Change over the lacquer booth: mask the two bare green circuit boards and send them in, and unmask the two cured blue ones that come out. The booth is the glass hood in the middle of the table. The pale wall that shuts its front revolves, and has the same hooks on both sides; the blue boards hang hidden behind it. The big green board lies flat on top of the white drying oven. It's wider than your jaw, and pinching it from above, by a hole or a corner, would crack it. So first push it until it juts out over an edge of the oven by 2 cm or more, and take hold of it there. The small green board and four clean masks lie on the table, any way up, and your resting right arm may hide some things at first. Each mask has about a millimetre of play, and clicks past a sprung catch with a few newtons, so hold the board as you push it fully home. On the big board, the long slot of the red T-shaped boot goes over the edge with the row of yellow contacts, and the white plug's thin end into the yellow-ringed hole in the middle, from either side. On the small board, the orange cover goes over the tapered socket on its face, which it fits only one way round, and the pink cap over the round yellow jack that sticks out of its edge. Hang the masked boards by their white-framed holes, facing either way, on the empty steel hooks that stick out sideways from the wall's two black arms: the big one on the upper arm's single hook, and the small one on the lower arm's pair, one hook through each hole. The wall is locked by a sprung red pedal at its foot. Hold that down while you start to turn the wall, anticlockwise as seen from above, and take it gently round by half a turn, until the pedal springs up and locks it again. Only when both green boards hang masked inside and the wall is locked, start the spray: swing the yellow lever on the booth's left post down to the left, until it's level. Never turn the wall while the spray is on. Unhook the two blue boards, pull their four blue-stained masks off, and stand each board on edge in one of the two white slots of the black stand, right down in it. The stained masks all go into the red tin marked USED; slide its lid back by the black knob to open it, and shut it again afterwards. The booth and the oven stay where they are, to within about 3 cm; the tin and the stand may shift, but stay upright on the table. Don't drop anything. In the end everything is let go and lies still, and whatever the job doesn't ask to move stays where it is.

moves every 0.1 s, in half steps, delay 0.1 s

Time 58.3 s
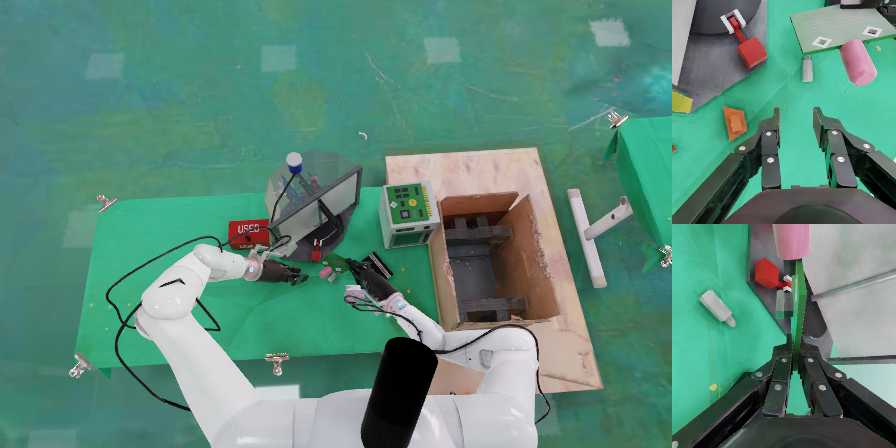C568 R507844363446551566514427567004e602757280 L468842349552583520571471435032e410718291

R501500494467502517497 L438538504527486493500
R501496494466502515497 L439540502528484497500
R500498492464500515497 L441540499529480500500
R498494492464502513497 L447538500528476507500
R500494492465502511497 L449538500523474514500
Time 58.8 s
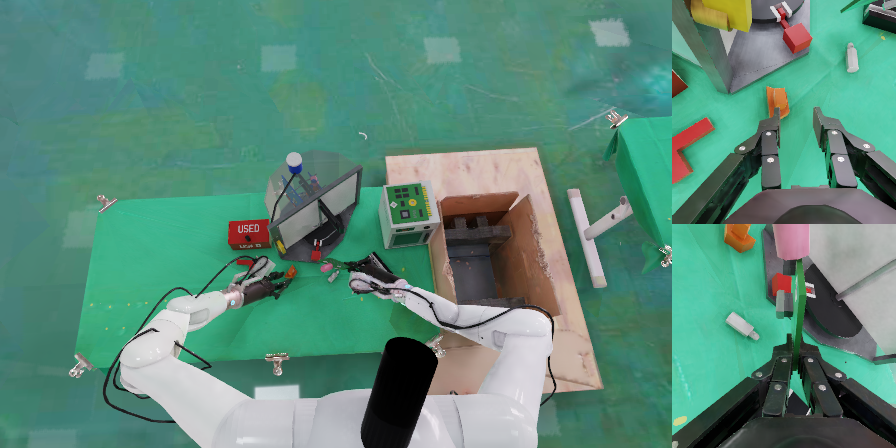C568 R507845360439562549524456587004e606746289 L455852350548573548578489439032e400732271

R496492489465502511497 L452534505512474522500
R493492487463504509497 L455528511503476528500
R489488484463504507497 L462516522491482528500
R485484485464504505497 L468514525481488528500
R484484481464506501497 L481494530476496525500
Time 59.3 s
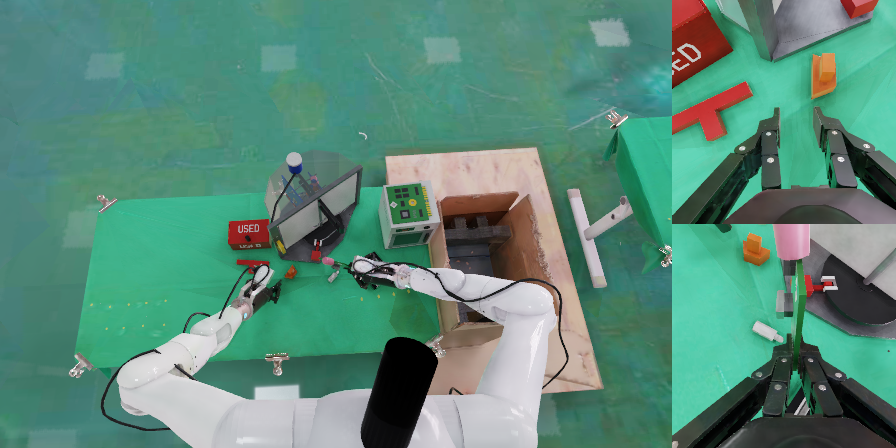C568 R506843356435570529531490594004e602733300 L445859353521582553588508453032e403732271

R484484479465506501497 L495488517472498522500
R484482483471506500497 L514470507469500520500
R488486482475506499497 L530460498467502519500e636364653
R489488484481504498497 L539460500474502515500e653382625
R491492487483504497497 L534464509484504513500
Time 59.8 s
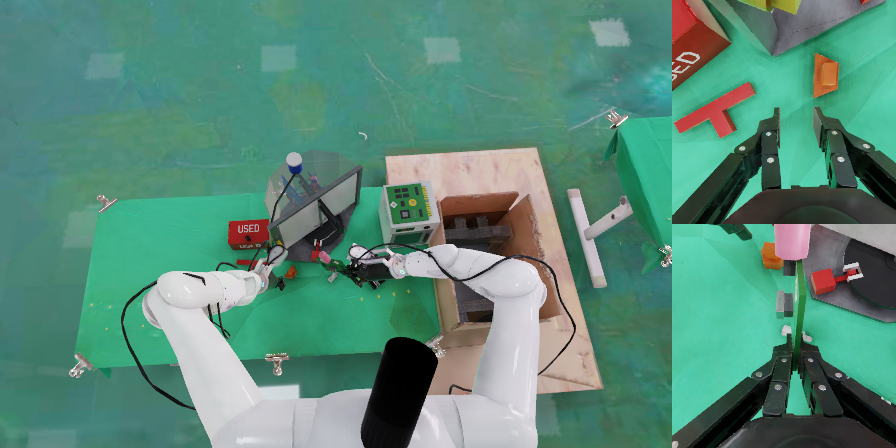C568 R503840351437576514538514591004e594723309 L449853354506595529586510449032e422709303

R492494491492502500497 L522480506491502508500
R493494493492502500497 L518488511495498503500e550482517
R496494489487504498497 L516492507493500505500
R494490489485504499497 L520492510493496504500
R491492487485504499497 L519498504492492502500e489520496
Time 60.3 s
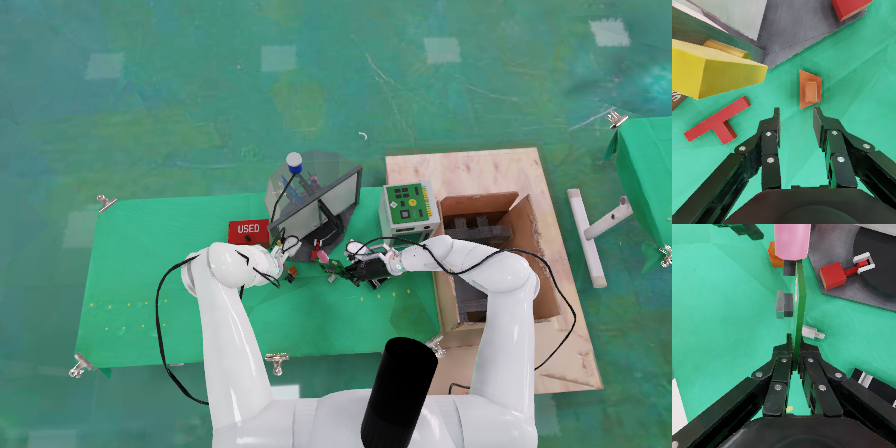C568 R501839349438578508542524588004e589720311 L455850356501597523583512446032e440700312

R495496493491502498497 L510502500492496502500e491522498
R497498496 L509502504
L509502504496496501500
L513504504495500503500
L511504506
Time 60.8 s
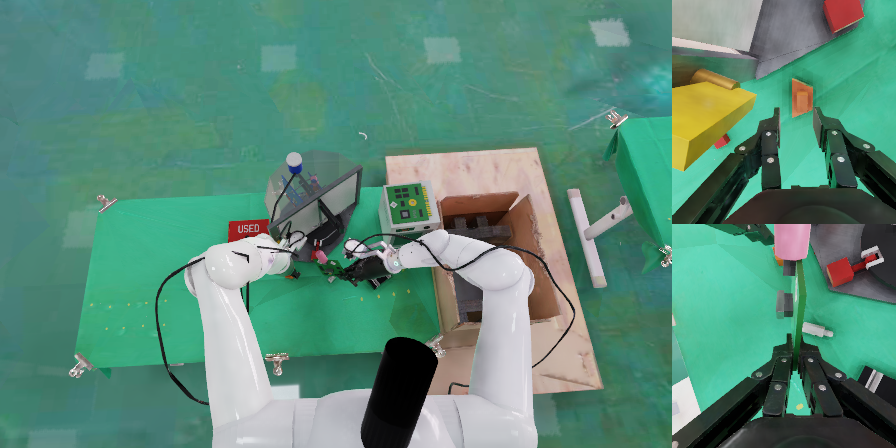C568 R501838348439579506543527586004e587718312 L458850357499598518584511446032e440704312

L511504504496498501500e502524500
L506502501e495518497
hold
L494500499
L496500499
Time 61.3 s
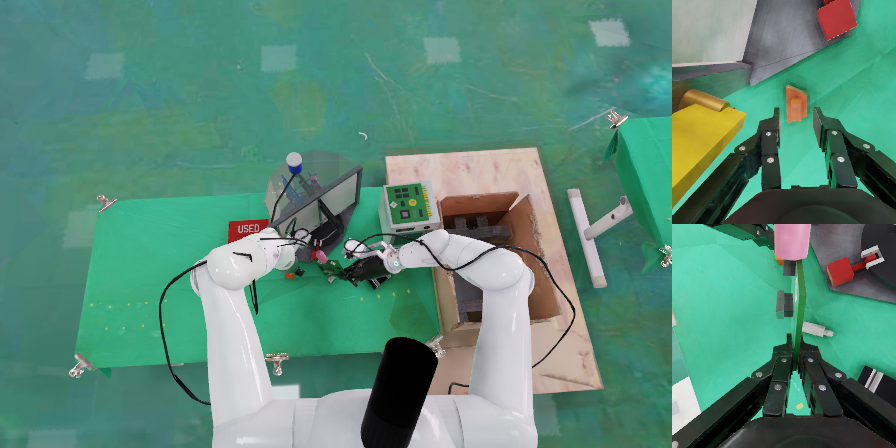C568 R501838348439579506543527586004e587718312 L460851358499599516584510446032e441708313

hold
hold
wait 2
L498512500
L498522500
L502524500
